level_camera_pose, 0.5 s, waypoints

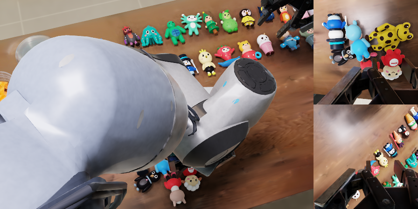R 232 651 550, -44 89 -11, -85 -38 37, 44. L 68 828 310, -21 98 -4, 96 22 18, 44. Camera 864, 0 87 49, 100 0 0
R558663387456589489415462537044 L517707328479598496596522518044

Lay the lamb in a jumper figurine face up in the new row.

L517710329481598496597520517044
